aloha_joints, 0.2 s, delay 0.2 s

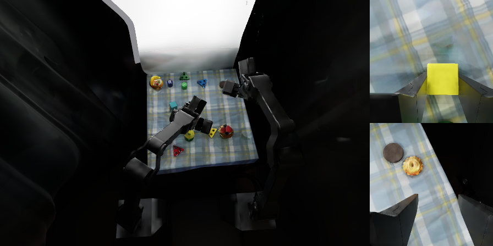R joints 4 118 99 -49 11 25, 483 -246 110, 37 -16 -91, -38 -92 0, 47. L joints -35 121 83 -28 -5 -11, 402 -16 22, 38 -16 -91, -39 -92 0, 27. Camera 51 33 875, 38 -1 -93, -5 -100 -1
[-0.610, 2.115, 1.442, -0.482, -0.088, -0.197, 0.31, 0.073, 2.060, 1.724, -0.857, 0.185, 0.429, 0.54]

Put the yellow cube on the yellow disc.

[-0.609, 2.098, 1.462, -0.519, -0.087, -0.196, 0.25, 0.069, 2.058, 1.721, -0.854, 0.185, 0.429, 0.55]
